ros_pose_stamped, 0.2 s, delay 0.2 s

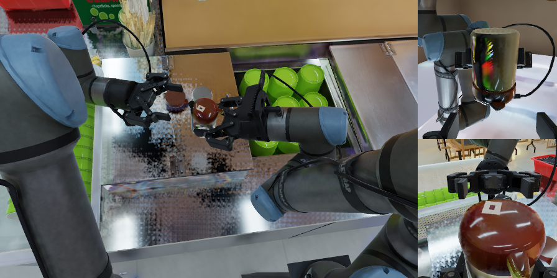R 428 -47 247, 38 81 -44, 91 -42 0, 63. L 456 14 294, -41 -88 26, 91 -42 0, 81. Camera 91 22 855, 42 -12 -90, -13 -99 7
right_pose: {position: {x: 0.4277, y: -0.0469, z: 0.2475}, orientation: {x: -0.715, y: -0.456, z: -0.447, w: 0.284}}
right_gripper: {position: 0.0625}
left_pose: {position: {x: 0.4565, y: 0.0143, z: 0.2942}, orientation: {x: 0.514, y: 0.329, z: -0.668, w: 0.426}}
left_gripper: {position: 0.0815}

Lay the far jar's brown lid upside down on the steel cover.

right_pose: {position: {x: 0.4280, y: -0.0468, z: 0.2477}, orientation: {x: -0.715, y: -0.456, z: -0.448, w: 0.284}}
right_gripper: {position: 0.0221}
left_pose: {position: {x: 0.4321, y: -0.0341, z: 0.2966}, orientation: {x: 0.514, y: 0.329, z: -0.668, w: 0.426}}
left_gripper: {position: 0.0822}
